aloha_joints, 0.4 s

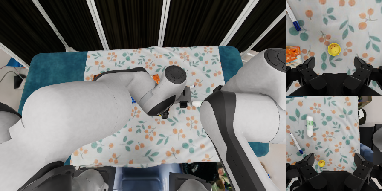R joints 0 -40 1 -153 -1 112 46, 328 -251 309, -3 -2 -100, -100 0 3, 85. L joints -12 11 -28 -134 9 143 -2, 397 -83 130, 0 0 -100, -100 -2 0, 85. Camera 156 -6 870, 36 4 -93, 9 -100 -1
[-0.201, 0.200, -0.489, -2.332, 0.159, 2.503, -0.042, 1.00, -0.004, -0.695, 0.020, -2.672, -0.012, 1.948, 0.796, 1.00]

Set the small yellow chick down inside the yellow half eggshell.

[-0.202, 0.208, -0.488, -2.328, 0.162, 2.504, -0.043, 1.00, -0.004, -0.695, 0.020, -2.672, -0.012, 1.948, 0.796, 1.00]
